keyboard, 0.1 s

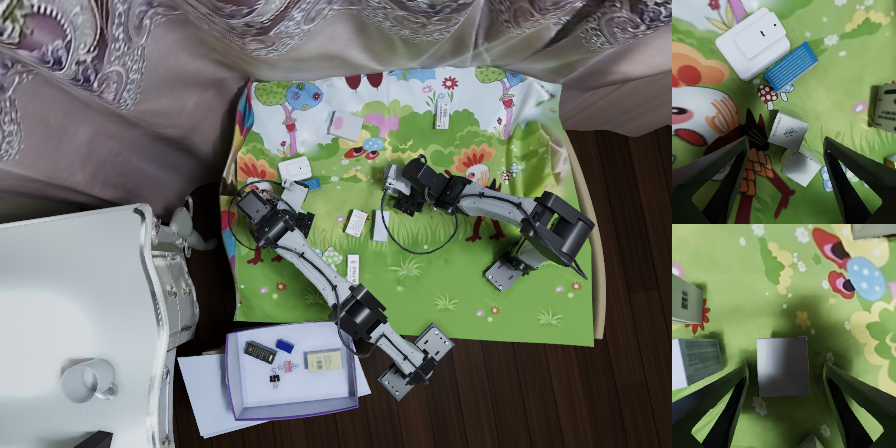R 169 1269 197, -45 88 16, 35 1 94, 81. L -115 1219 124, 12 95 29, 94 -2 -33, 80. Camera 1288, 0 100 8, 100 0 0

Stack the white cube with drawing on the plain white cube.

-
